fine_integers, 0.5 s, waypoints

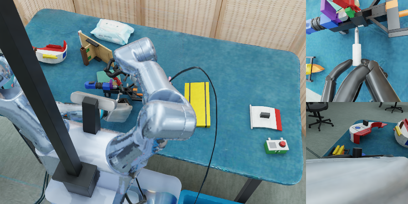R 382 106 158, -34 89 -30, 94 35 -2, 13, tips -5 100 108, -24 111 137, -25 80 84, -39 82 69, -57 80 62. L 305 50 49, 46 43 -78, 16 -90 -40, 15, tips 24 95 109, 55 109 136, 46 80 85, 53 84 62, 67 80 48. Camera -353 -277 1058, 57 15 -80, 27 -96 1
38192,10638,15770,-11286,-15974,-8062,1349,-521,10000,10768,-2397,11124,13731,-2465,8048,8364,-3916,8195,6908,-5667,8002,6161,30475,4981,4936,-26067,-673,-6881,1451,2356,9527,10916,5453,10851,13645,4616,7988,8467,5307,8424,6185,6675,8022,4831

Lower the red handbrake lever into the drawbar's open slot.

38080,10506,16560,-11274,-15811,-8088,0,-528,9992,10791,-2395,11116,13727,-2465,8048,8364,-3916,8195,6908,-5667,8001,6161,30483,4993,4937,-26077,-673,-6874,0,2363,9522,10933,5449,10832,13635,4616,7988,8467,5307,8425,6185,6675,8023,4831
